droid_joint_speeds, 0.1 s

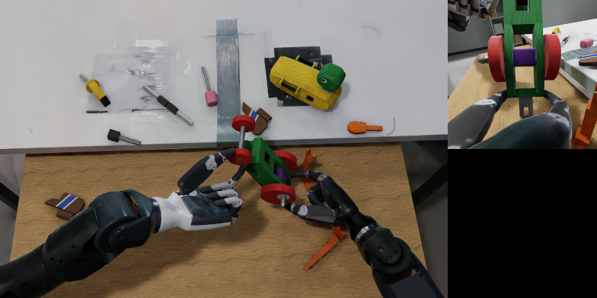R joints -21 -30 34 16 26 3 7, 453 -128 5, 7 98 -20, 98 -10 -15, 52, tips 0 96 172, 1 164 187, -13 98 116, -31 103 119, -51 105 116. L joints -38 30 -40 -20 -155 -13 56, 447 -26 169, 86 -50 14, -12 -46 -88, 38, tips 36 88 175, 37 143 185, 37 94 119, 53 96 115, 70 102 111. Camera 126 -17 905, 42 2 -91, 4 -100 0

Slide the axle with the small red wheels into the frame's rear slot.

[0.00, 0.00, 0.00, 0.00, 0.00, 0.00, 0.00, 0.98, 0.000, 0.000, 0.000, 0.000, 0.000, 0.000, 0.000, 0.000, 0.000, 0.000, 0.000, 0.000, 0.000, 0.000, 0.000, 0.00, -0.01, 0.01, -0.02, 0.01, -0.01, 0.02, 1.00, 0.000, 0.000, 0.000, 0.000, 0.000, 0.000, 0.000, 0.000, 0.000, 0.000, 0.000, 0.000, 0.000, 0.000, 0.000]
